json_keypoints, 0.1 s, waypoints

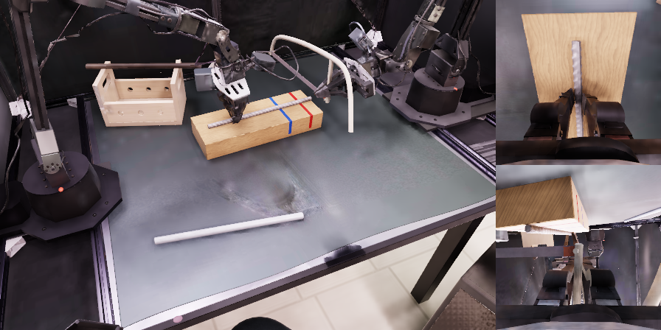R 46 -138 112, 9 97 -21, -99 12 10, 2. L 92 67 63, 0 -13 -99, 100 2 0, 9. Camera -619 305 596, 68 -26 -68, -36 -93 -1
{"right": {"points": [35.1, -255.0, 137.4, 57.0, -139.5, 110.9, 35.7, -137.0, 113.0]}, "left": {"points": [92.0, 83.3, 181.6, 107.0, 67.5, 62.7, 77.6, 67.0, 62.7]}}

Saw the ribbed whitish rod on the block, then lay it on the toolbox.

{"right": {"points": [34.5, -221.4, 131.0, 55.4, -106.4, 102.4, 35.6, -104.1, 104.0]}, "left": {"points": [94.3, 81.1, 178.3, 104.5, 64.1, 59.5, 84.5, 63.5, 59.6]}}
